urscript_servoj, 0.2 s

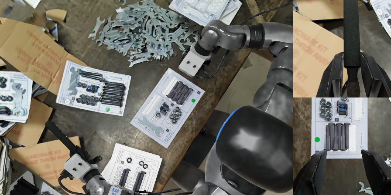R joints -25 -71 16 -26 21 32 71, 211 -150 127, 0 51 -86, 100 -1 0, 44. L joints -22 32 17 2 -13 40 -26, 368 238 82, 86 -22 -47, -23 -97 4, 20. Camera 184 118 968, 11 -16 -98, -83 -56 0
servoj([-0.4387, -1.2440, 0.2747, -0.4496, 0.3601, 0.5544, 1.2349]) # right
rq_move(118) # right
servoj([-0.3844, 0.5558, 0.3014, 0.0427, -0.2294, 0.7035, -0.4578]) # left
rq_move(192) # left

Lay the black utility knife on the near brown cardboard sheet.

servoj([-0.3157, 0.4951, 0.4406, 0.1377, -0.2411, 0.6240, -0.3138]) # left
rq_move(255) # left
